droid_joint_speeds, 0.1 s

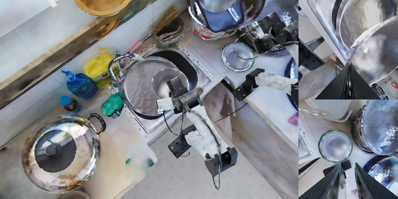R joints -6 51 70 -94 16 5, 122 -288 240, 23 -30 -93, -26 -94 24, 34. L joints -12 56 54 -73 3 -79, 176 183 161, 24 -11 -96, 89 -38 27, 3. Camera 47 451 1167, 21 -17 -96, -63 -77 0

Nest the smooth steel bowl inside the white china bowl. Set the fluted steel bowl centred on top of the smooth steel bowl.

[-1.17, 0.09, 0.17, 0.17, -0.27, -0.55, 0.58, -1.25, 0.49, 0.31, 0.19, -0.14, -0.27, 1.00]
